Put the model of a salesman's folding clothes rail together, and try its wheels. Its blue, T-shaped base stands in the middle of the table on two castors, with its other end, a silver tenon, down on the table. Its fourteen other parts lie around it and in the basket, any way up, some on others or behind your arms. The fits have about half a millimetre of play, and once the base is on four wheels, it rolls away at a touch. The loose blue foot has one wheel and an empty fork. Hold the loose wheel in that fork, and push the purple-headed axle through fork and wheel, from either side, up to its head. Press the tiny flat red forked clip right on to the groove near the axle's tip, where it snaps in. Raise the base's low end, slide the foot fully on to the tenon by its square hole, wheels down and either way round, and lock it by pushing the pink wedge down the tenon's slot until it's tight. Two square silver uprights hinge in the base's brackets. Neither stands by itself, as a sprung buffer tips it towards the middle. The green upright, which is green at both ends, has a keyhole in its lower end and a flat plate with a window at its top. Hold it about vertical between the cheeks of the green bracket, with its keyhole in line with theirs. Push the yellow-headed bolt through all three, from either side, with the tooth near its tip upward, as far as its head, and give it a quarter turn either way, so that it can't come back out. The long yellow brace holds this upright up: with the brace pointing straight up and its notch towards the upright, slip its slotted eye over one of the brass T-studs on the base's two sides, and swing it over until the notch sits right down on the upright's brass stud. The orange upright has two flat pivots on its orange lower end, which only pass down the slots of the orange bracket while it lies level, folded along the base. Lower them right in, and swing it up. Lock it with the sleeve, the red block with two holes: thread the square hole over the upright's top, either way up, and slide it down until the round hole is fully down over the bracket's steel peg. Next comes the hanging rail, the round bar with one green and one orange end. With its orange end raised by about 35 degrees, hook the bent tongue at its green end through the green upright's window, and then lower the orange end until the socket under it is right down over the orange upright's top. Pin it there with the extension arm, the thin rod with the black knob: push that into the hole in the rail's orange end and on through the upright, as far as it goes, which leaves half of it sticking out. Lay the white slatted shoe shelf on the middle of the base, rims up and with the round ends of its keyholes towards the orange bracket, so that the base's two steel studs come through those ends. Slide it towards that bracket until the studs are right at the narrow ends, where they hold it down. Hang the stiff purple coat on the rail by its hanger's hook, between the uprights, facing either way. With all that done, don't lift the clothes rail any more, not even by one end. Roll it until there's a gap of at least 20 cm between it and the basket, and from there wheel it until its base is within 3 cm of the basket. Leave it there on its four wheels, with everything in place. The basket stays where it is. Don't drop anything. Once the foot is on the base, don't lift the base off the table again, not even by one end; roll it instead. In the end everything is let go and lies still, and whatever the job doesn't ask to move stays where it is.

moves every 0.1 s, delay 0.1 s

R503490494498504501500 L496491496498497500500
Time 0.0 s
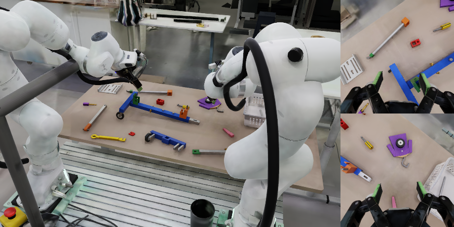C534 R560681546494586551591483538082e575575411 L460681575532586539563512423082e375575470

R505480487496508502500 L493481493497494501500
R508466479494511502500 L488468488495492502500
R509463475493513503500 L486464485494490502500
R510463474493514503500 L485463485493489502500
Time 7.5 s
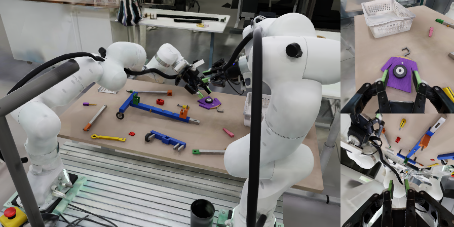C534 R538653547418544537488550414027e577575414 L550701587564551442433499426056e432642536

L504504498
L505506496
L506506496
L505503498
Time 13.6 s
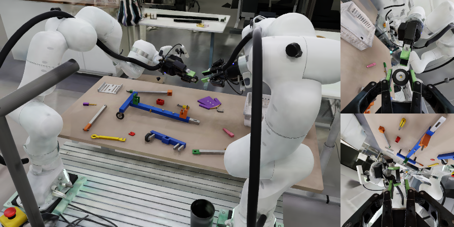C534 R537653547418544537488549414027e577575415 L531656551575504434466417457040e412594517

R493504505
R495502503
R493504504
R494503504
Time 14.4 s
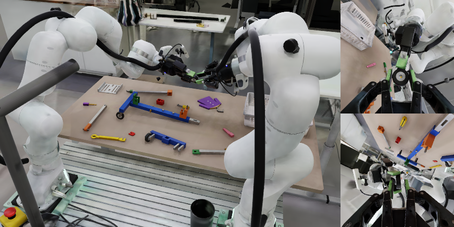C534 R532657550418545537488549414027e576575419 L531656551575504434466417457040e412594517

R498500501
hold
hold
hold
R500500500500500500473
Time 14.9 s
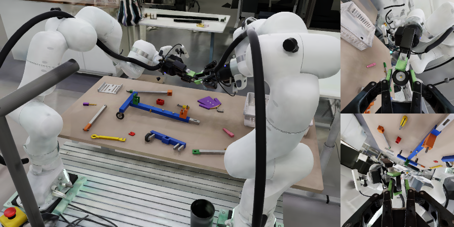C534 R531657550419545537488549414027e576575420 L531656551575504434466417457040e412594517

R500500500500500500473
R500500500500500500475
R500500500500500500485
R500500500500500500488
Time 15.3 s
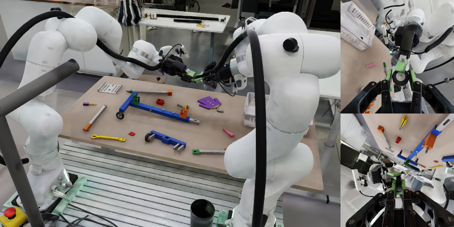C534 R531657551419544537488549414012e576575420 L531656551575504434466417457040e412594517

R500500500500500500488
R500500500500500500488
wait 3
L500500501500499500514
L500499501500499500514
L500500500500500500514
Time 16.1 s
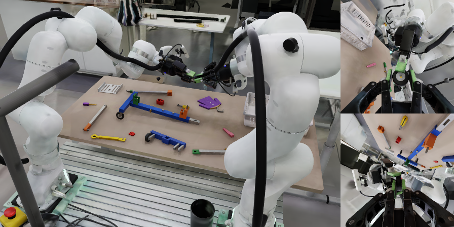C534 R531657551419544537488549414012e576575420 L531656551575504434466417457043e412594517

L500500499500501500507
hold
hold
hold
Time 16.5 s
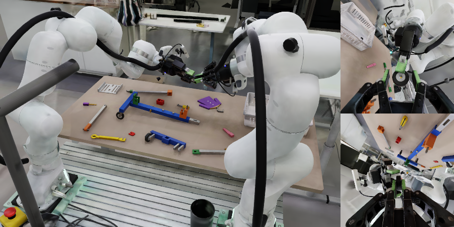C534 R531657551419545537488549414012e576575420 L531656551575504434466417457053e412594518

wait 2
R503498493502495497490 L490500508
R506497487503489494490 L480499517
R510495481504485492490 L470501521502500502500
R511495480504484492490 L470503516504501504500
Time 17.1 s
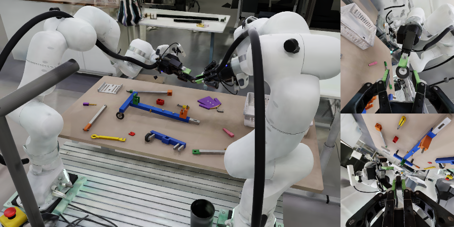C534 R532656547418548530500553415012e577575419 L525656556575505434466417456053e410594518

R510495479504484491490 L470506507506502507500
R510495480504483491490 L468508504508502509500
R510495480504483491490 L466511504509502509500
R511496480504483491490 L467510503508502509500
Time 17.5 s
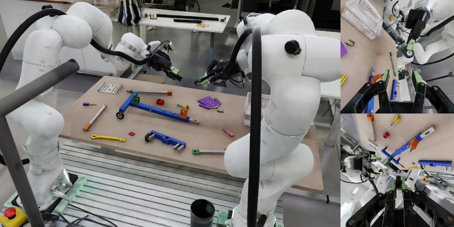C534 R536654538419557514527557423012e577575417 L512659560572519433474418449053e406591517

R511495480505484491490 L468511503508503509500
R510494479505484491490 L468511504508502509500
R510495479504483491490 L467510504509502509500
R510496481504483491490 L467511503509502509500
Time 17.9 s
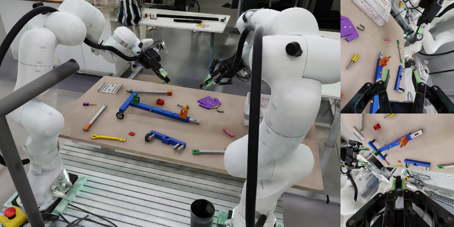C534 R540652529426567499553558437012e578575415 L498664562565536433483422440053e401587513

R509497484504483492490 L467511504509503509500
R507498485505483492490 L468511505508502509500
R504498486504483492490 L468511505508502509500
R503498488504483492490 L467511503508502508500
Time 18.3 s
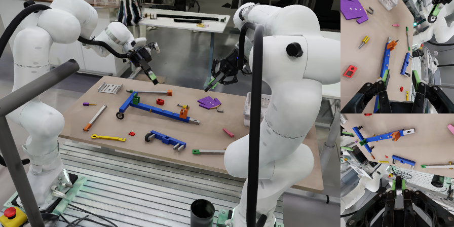C534 R543651522436576486573554458012e578575415 L484669564557552437490428432053e398584509

R502499491504483492490 L467510503509503508500
R501500493505483493490 L467511504509502509500
R499501494504482493490 L468510504509502509500
R499501494504482493490 L467511504508502509500
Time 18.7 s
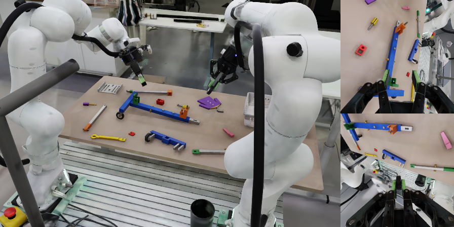C534 R544650518449583477586548483012e577575416 L470673566547567442497436423053e394581505

R499500494504483493490 L467511504508503509500
R499500493504483494490 L467511505509503509500
R499500491504482494490 L468510504509502508500
R498500491504482494490 L467511504509502508500
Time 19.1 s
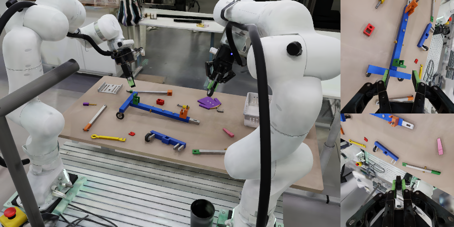C534 R543651515464589471591540509012e576575417 L456678569534579449502446416053e390579500

R497500491503482494490 L466511504508502509500
R498500490503482494490 L467510504509503509500
R499500491503484494490 L470509504508502508500
R499500492503487495490 L475508503507502506500
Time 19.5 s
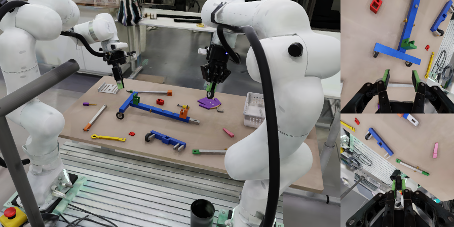C534 R542651511480593468588532536012e576575416 L442682571522588459505457410053e387577496

R499500493502489496490 L481507502505501505500
R500501496501494498490 L490504501503501503500
R500501497501495498490 L492503500503501502500
R500501497502494498490 L490503501503501502500
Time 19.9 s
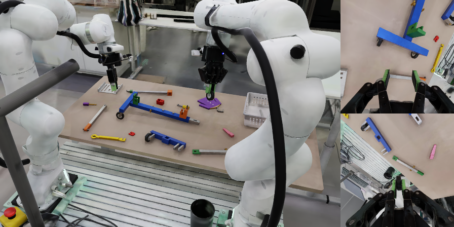C534 R541651509488594468583527548012e575575415 L435684572515592464506463407053e385576493

R499500496502495498490 L490504500503501502500
R499500497501496498490 L492503500502500502500
R501501498501496499490 L494502501502500502500
R500501498501496498490 L493502501502501502500
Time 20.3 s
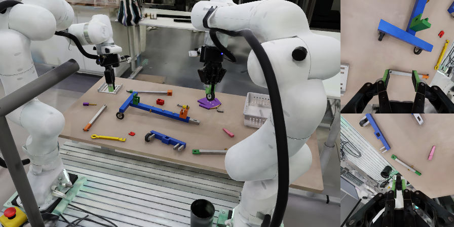C534 R541651508492595469580524555012e575575413 L431686573511594467507466406053e384576491

R500500498501496498490 L493502501502501502500
R499500498501496498490 L493502500502500501500
L496501500
L499500499
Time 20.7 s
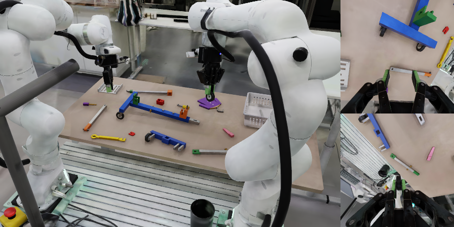C534 R540651507496595470577522559012e575575413 L428686573509594469507468406053e383576491

hold
hold
R500500496502492498490 L487505502504502504500
R498500491503484496490 L472509504508503508500
R495500488504482494490 L465511504509502509500
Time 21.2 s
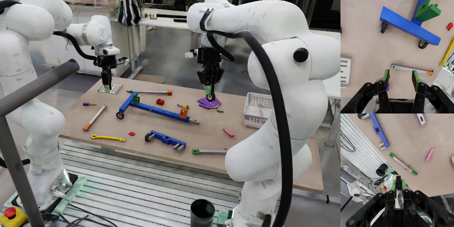C534 R540651506500596471572520566012e575575412 L424688574504596472506472404053e382576489

R496501490504482494490 L466510504509502508500
R498501492504482494490 L467511506509502509500
R497501492503482495490 L467511505509502509500
R497500492503482495490 L467510504508503509500
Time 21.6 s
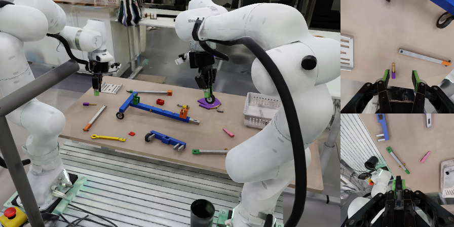C534 R539651501515596478553510584012e576575407 L410692576491598485506485401053e379575485

R498501493503482494490 L466509505508503509500
R498501493504482494490 L468510505509502509500
R498501494504482494490 L468510505509502508500
R499501495503482495490 L482506502505501505500
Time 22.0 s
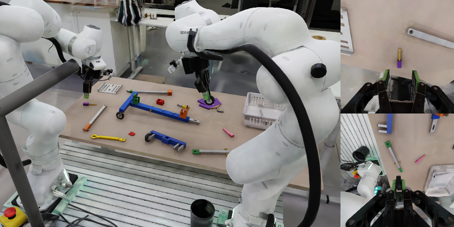C534 R538651498528595489529503596012e577576402 L396696579477597497503498400053e377575481

R498502495503482494490 L495501500
R495505495503482494490 L503498500
R493508494503481494490
R491513495503482494490
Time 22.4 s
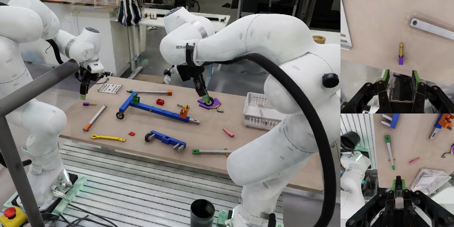C534 R536652496537593502501498600012e579578397 L393697579475597500503501400053e377575480

R490516495504482494490
R486521494504482493490
R484524494504482493490
R482527494503483493490
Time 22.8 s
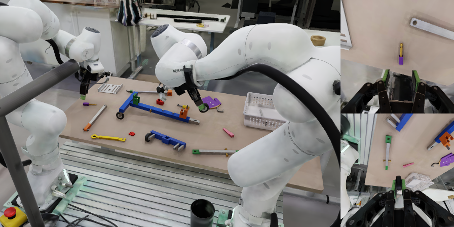C534 R531659493544588518474494596012e581579394 L393697579475597500503501400053e377575480

R481528495503483494490
R481529495503483493490
R481529495504483493490
R481529495504483493490
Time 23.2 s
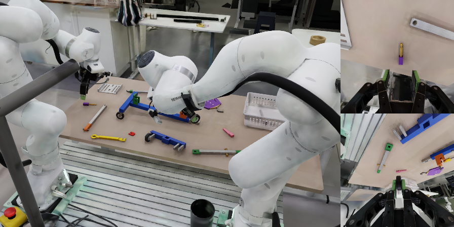C534 R523671491546582533449494586012e580578395 L393697579475597500503500400053e377575480

R480528495504483494490
R480528494503483494490
R481527495503484494490
R488517497502491496490
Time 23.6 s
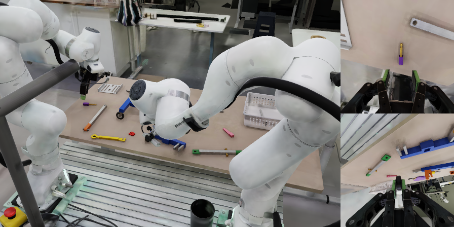C534 R516682488543576549428496569012e577577398 L393697579475597500503500400053e377575480

R490514498502492497490
R488512498502490497490
R488517496502490497490
R492513497501494498490
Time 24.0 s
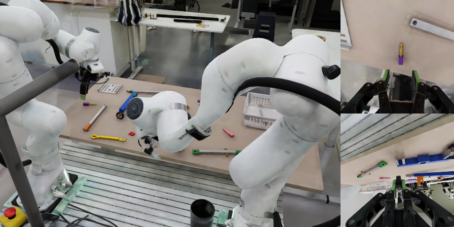C534 R511689487540572557419498558012e574577401 L393697579475597500503500400053e377575480

R494509500501497499490
R496509500501498499490
R497509500
R497508500500498500490
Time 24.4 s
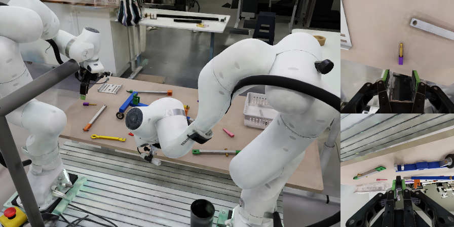C534 R509693486538571560416500554012e571576403 L393697579475597500503500400053e377575480

R497507500
R498508499500498499490
R497508500
R497505501
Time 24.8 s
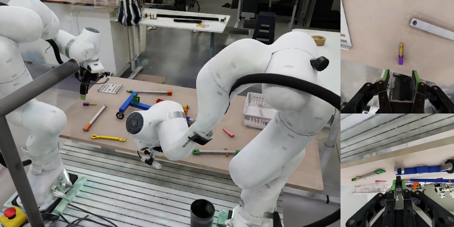C534 R509696486537570560415500552012e570576405 L393697579475597500503500400053e377575480

R498501501
hold
hold
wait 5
L498510500500500500477
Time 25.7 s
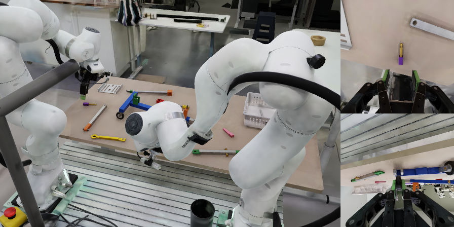C534 R508696486537570561415500552012e569576406 L393697579475597500503500400053e377575480

L497518500500500500477
L497516501500500500479
L497511502501500500488
L496508502
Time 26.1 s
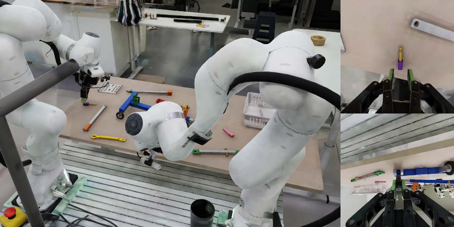C534 R508696486537570561415500552012e569576406 L392702579475597499503499400031e378575484

L496511500
L497510500
L498505501
L498505501
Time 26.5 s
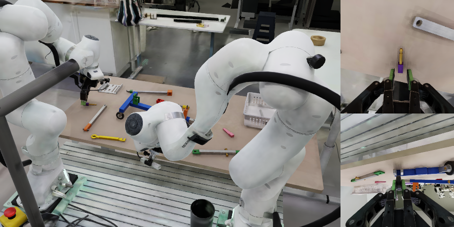C534 R508696486537570561415500552012e569576406 L392706579475597499503500400029e379575485

L497507501
L497508501
L497507501
L498503501
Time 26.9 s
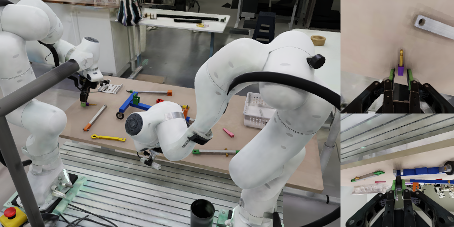C534 R508696486537570561415500552012e569576406 L391708579475597499503500400029e379575487

hold
hold
hold
L499500500501500500471
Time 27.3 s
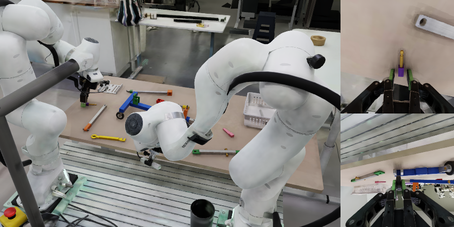C534 R508696486537570561415500552012e569576406 L391709579475597499503500400029e380575487

L500500500500500500471
L500500499500500500474
L500499500500500500483
L500499500500500500487
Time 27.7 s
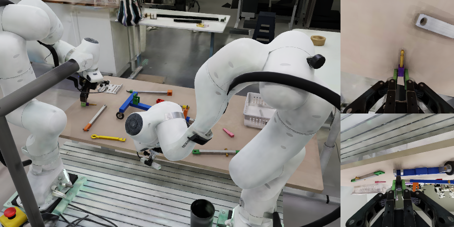C534 R508696486537570561415500552012e569576406 L391709579475597500503500400013e379575487

L500500500500500500488
L500500499500500500488
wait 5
L501488500
L501476500
L501458499500499501490
L502451499499497501490
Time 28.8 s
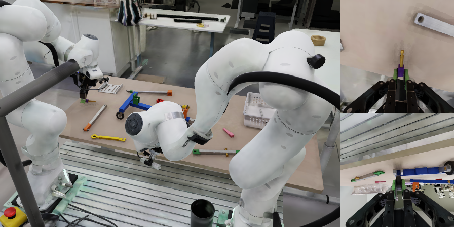C534 R508696486537570561415500552012e569576406 L391702579475597500503501400013e378575483

L513458491500492502490
L522470484500488503490
L529489478501487503490
L528497480501487503490
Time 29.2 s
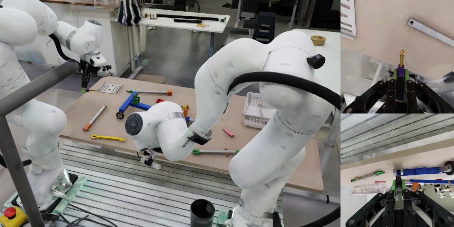C534 R508696486537570561415500552012e569576406 L396687575471596498516503401013e375575474

L527502480501487503490
L529501479501487503490
L529500480501487503490
L528499480501486503490
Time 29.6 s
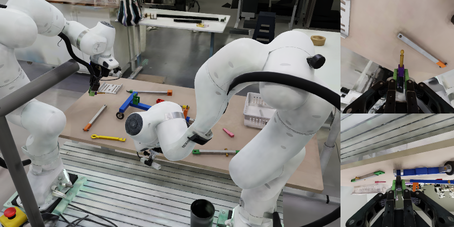C534 R508696486537570561415500552012e569576406 L408686566468594494535507407013e377575473

L528500480500487503490
L529500480500487503490
L529500480501487504490
L529500479501487504490
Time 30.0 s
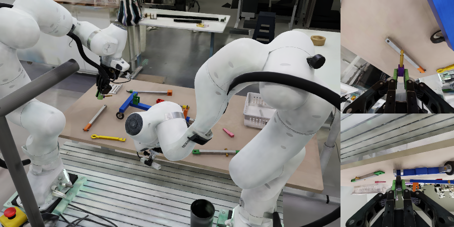C534 R508696486537570561415500552012e569576406 L419686558465593489553510416013e380574475

L529500479501487503490
L528500480500487503490
L528500480500487503490
L530500479501486503490
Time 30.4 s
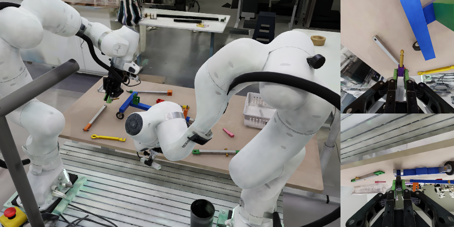C534 R508696486537570561415500552012e569576406 L430686549462591484568515428013e384575477

L529500479501487503490
L528499479500487503490
L529500479500487504490
L529500480501487504490
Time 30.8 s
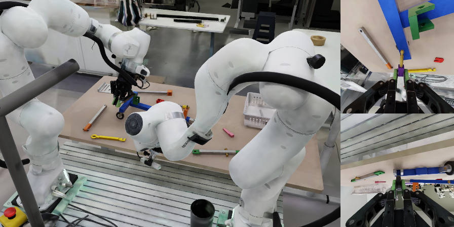C534 R508696486537570561415500552012e569576406 L442686540462590478580520443013e388575481

L529500479501487503490
L529499479501487503490
L517499487500492502490
L516500489500494502490
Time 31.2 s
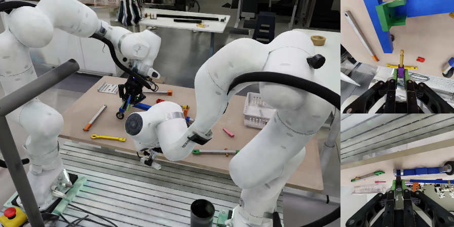C534 R508696486537570561415500552012e569576406 L453686532462588474587526459013e392576484

L516500489500491501490
L519500486500492502490
L512500492500496501490
L509500494499497501490
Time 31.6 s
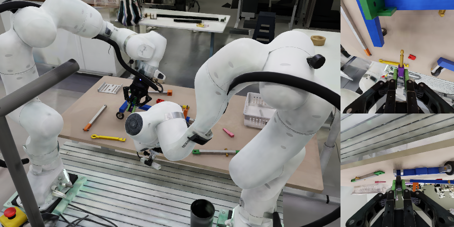C534 R508696486537570561415500552012e569576406 L458686528462588471591528468013e394577486

L509500494499495501490
L510500492500496501490
L509500494500497501490
L507499494500497500490
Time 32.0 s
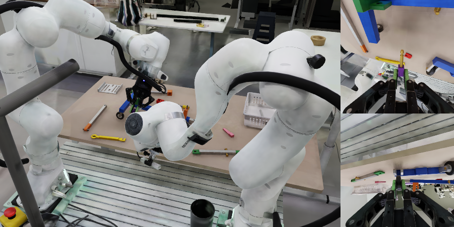C534 R508696486537570561415500552012e569576406 L462686526463587469592530473013e396577487

L507500495499497500490
L508501495500497501490
L508501495500497501490
L505500496
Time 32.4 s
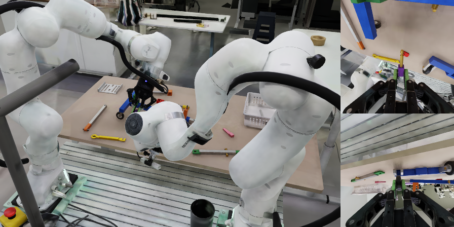C534 R508696486537570561415500552012e569576406 L464686524463587468592531478013e396577488

L502499498
hold
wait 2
L512500491500494501490
L524500482501489503490
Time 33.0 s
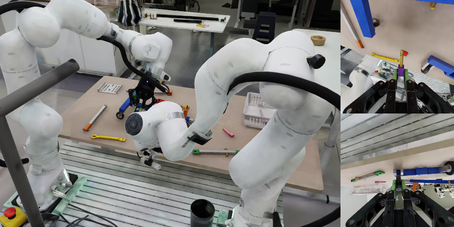C534 R508696486537570561415500552012e569576406 L465686523464587467593531480013e397578488

L530501478501488504490
L529501479501487504490
L527499481501486503490
L528499480501487503490
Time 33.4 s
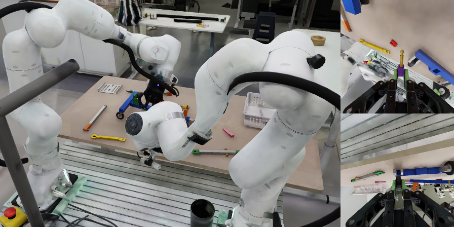C534 R508696486537570561415500552012e569576406 L476686514466586462593536499013e402579491

L529500478501488503490
L529502479501487503490
L528501480501487503490
L529500480501487503490
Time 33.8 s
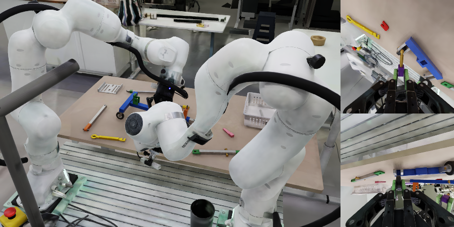C534 R508696486537570561415500552012e569576406 L488686506470585457590541518013e406581493

L529500480501487504490
L529501480501487504490
L529501480502487503490
L529500479502487503490
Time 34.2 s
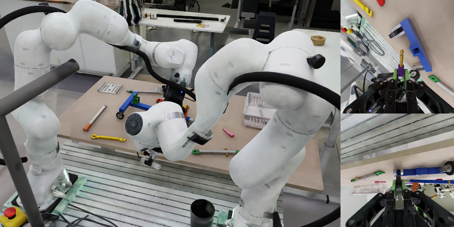C534 R508696486537570561415500552012e569576406 L500686497474584453582545536013e411584495

L528500479501487503490
L529501480501487503490
L529502480501487503490
L528501479501487503490
